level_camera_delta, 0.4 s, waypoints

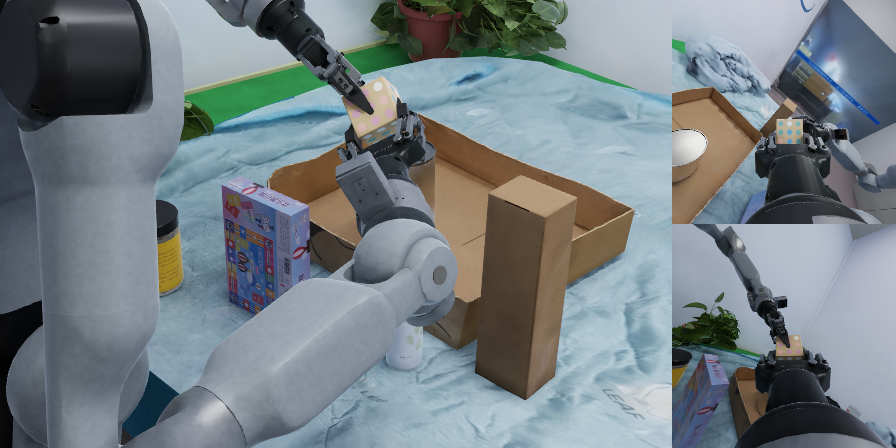R 49 507 1147, -5 -13 99, 87 -48 -2, 56. L 48 508 1152, 63 44 -64, -34 -58 -74, 56. Camera 809, 0 50 87, 100 0 0

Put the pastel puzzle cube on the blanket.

R500500500500499500459 L500500500500500500529
